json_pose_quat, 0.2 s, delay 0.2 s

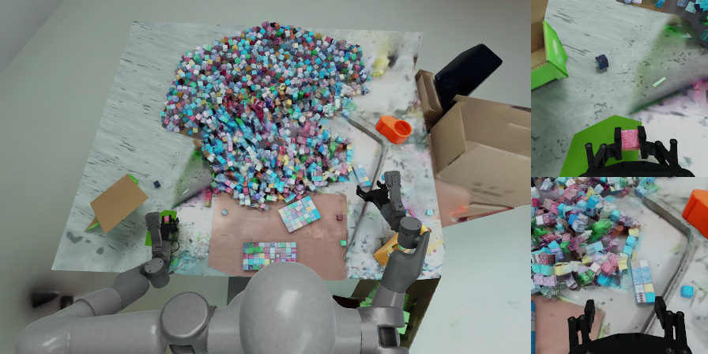R 457 -324 160, 77 21 -60, 26 -97 -1, 70. L 336 428 69, 81 17 -56, 20 -98 0, 19. Camera 77 45 1252, 35 1 -94, 3 -100 0
{"right": {"position": [0.457, -0.324, 0.160], "rotation": [0.061, -0.888, -0.114, -0.442], "gripper": 0.070}, "left": {"position": [0.336, 0.428, 0.069], "rotation": [0.048, -0.879, -0.090, -0.467], "gripper": 0.019}}

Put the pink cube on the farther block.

{"left": {"position": [0.341, 0.371, 0.076], "rotation": [0.011, -0.882, -0.025, -0.470], "gripper": 0.000}}
